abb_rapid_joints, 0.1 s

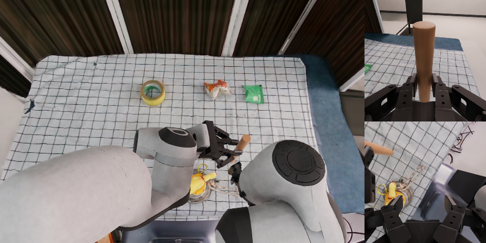R joints 16 -40 -3 -164 -3 122 29, 300 -181 236, -2 -1 -100, -85 -52 2, 68. L joints -23 15 -12 -131 -110 138 99, 449 -182 177, 14 -88 -45, -99 -16 1, 23. Camera 222 -25 866, 41 3 -91, 5 -100 -1
T_ROB_R: MoveAbsJ [16.2,-40.1,-3.4,-163.7,-2.7,122.5,28.5], vmax, fine, tool0;
T_ROB_R: g_MoveTo 67.8;
T_ROB_L: MoveAbsJ [-22.7,14.9,-11.6,-131.0,-110.3,137.8,99.3], vmax, fine, tool0;
T_ROB_L: g_MoveTo 23.1;

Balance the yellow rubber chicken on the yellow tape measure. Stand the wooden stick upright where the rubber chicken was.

T_ROB_R: MoveAbsJ [15.9,-42.3,-4.2,-165.2,-3.1,122.9,27.0], vmax, fine, tool0;
T_ROB_R: g_MoveTo 67.6;
T_ROB_L: MoveAbsJ [-22.7,15.1,-12.0,-131.2,-111.1,138.7,100.5], vmax, fine, tool0;
T_ROB_L: g_MoveTo 0.0;
